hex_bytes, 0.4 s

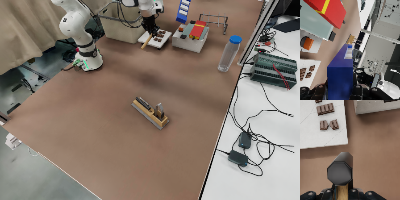R -5 635 1013, 14 97 22, 83 1 -56, 19. L 264 575 1386, -26 26 -93, 25 -91 -32, 33. Camera 851, -3 81 59, 100 3 0

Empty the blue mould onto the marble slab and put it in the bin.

9996A68128886C4814FEC63B5FF92278077E8FEFE8
